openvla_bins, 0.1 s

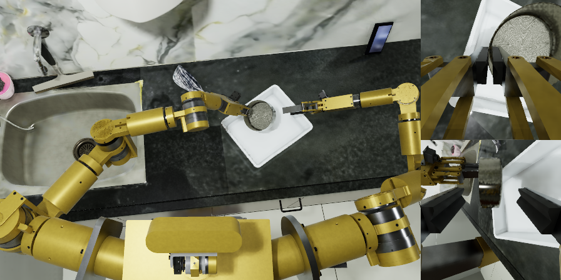R 280 -103 1229, -86 11 50, 50 0 87, 71. L 138 -118 1291, 51 1 86, 75 49 -45, 6. Camera 1328, -1 -31 -95

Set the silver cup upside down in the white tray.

122 129 133 128 129 129 203 128 128 128 128 128 128 0
